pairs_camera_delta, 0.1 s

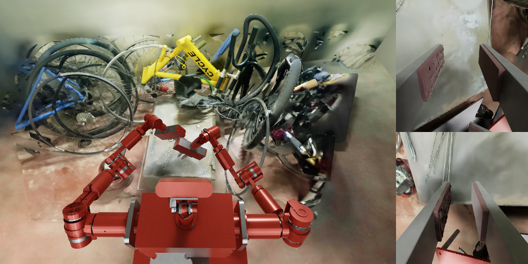R -97 140 1343, -42 38 83, 88 41 26, 20. L -85 60 1403, 54 43 72, 83 -12 -55, 34. Camera 1325, 0 -56 -83

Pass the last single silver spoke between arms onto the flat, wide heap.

R: position x=+3 y=+2 z=+3 rotation rx=-0.1 ry=+0.5 rz=-0.3 | L: position x=-2 y=+1 z=+2 rotation rx=-0.2 ry=+0.0 rz=-0.1 grip=-1
